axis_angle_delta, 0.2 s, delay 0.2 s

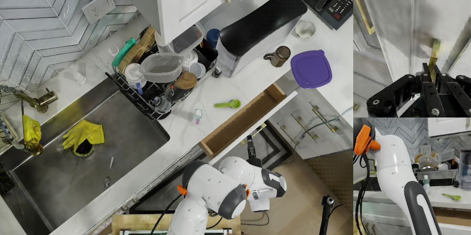R 488 -350 95, 95 2 -33, 31 24 92, 10. Camera 256 -7 1642, 21 0 -98, 0 -100 0

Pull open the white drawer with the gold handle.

position: -6.6 -5.0 -0.2; rotation: -0.70 -0.33 0.63 0.4; gripper: 0.0
